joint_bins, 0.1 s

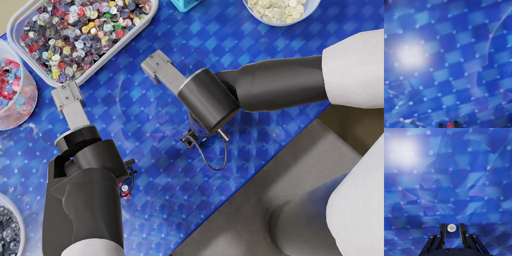R joints 11 -10 -41 -48 69 34 -57, 264 33 12, 0 0 -100, -15 -99 0, 23. L joints -25 28 68 -62 -71 50 22, 321 207 17, 0 1 -100, -34 -94 -1, 17. Camera 140 196 953, 15 -17 -97, -73 -68 0

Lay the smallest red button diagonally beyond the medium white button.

129 133 120 122 138 126 123 81 128 127 129 130 129 127 127 57
